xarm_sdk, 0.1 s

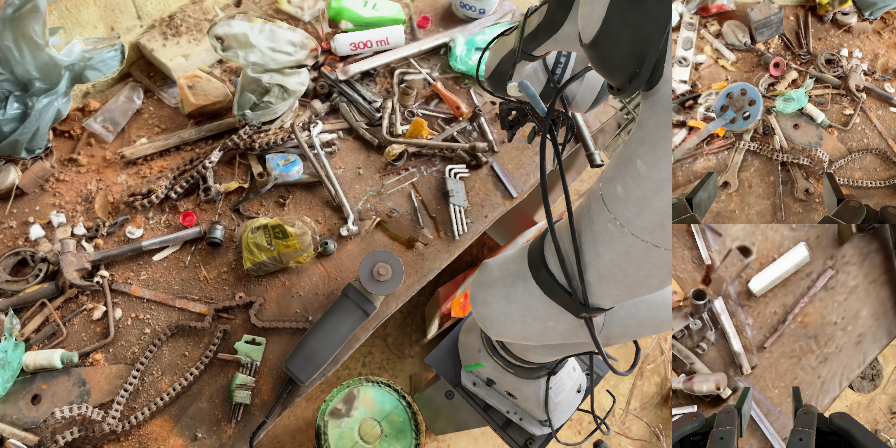R 247 -672 71, 0 1 -100, -76 -65 -1, 38. L 345 384 396, 46 0 -89, 4 -100 2, 89. Camera 69 9 970, 30 -28 -91, -68 -73 0
right.set_servo_cartesian([246.5, -672.3, 71.2, -179.5, 0.6, -49.8])
right.set_gripper_position(360)
left.set_servo_cartesian([345.0, 383.7, 396.5, 178.4, -27.6, 3.1])
left.set_gripper_position(847)

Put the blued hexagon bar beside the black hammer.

right.set_servo_cartesian([230.9, -646.5, 78.2, -179.9, 0.3, -36.1])
right.set_gripper_position(354)
